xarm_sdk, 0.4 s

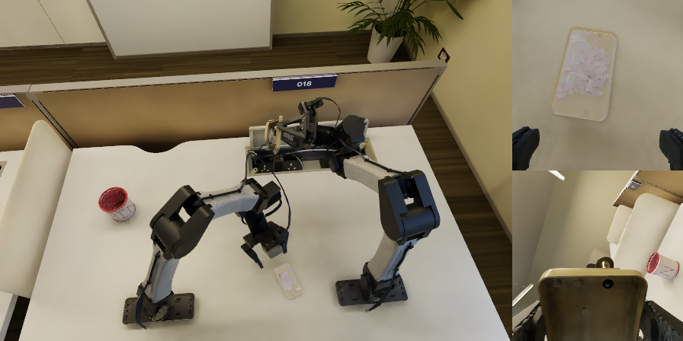R 383 -69 322, 15 98 13, 34 7 -94, 52. L 114 -27 56, -64 -31 -70, -47 88 3, 76. Camera -153 32 969, 53 -3 -84, -8 -100 -1
right.set_servo_cartesian([383.3, -68.8, 321.9, -82.1, -19.0, -11.0])
right.set_gripper_position(541)
left.set_servo_cartesian([113.9, -26.5, 56.0, 177.4, -45.3, -150.3])
left.set_gripper_position(797)

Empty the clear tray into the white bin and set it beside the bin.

right.set_servo_cartesian([383.3, -68.8, 321.9, -82.1, -18.9, -11.0])
right.set_gripper_position(110)
left.set_servo_cartesian([98.5, -41.1, 59.9, 178.1, -47.6, -155.7])
left.set_gripper_position(802)
